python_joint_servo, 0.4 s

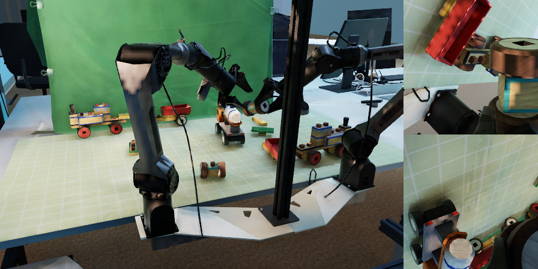R joints 63 53 -42 -23 39 -102, 170 -80 217, 52 51 -68, -11 83 54, 51. L joints -40 78 -64 -46 48 -48, 199 -23 239, 8 -78 -62, 45 -53 72, 54. Camera -689 424 499, 88 -31 -36, -33 -94 0
right.servo_j([1.108, 0.929, -0.741, -0.399, 0.676, -1.776])
right.gripper.move(0.051)
left.servo_j([-0.705, 1.356, -1.113, -0.798, 0.837, -0.833])
left.gripper.move(0.054)

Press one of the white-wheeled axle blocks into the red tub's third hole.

right.gripper.move(0.040)
left.servo_j([-0.759, 1.404, -1.112, -0.813, 0.789, -0.852])
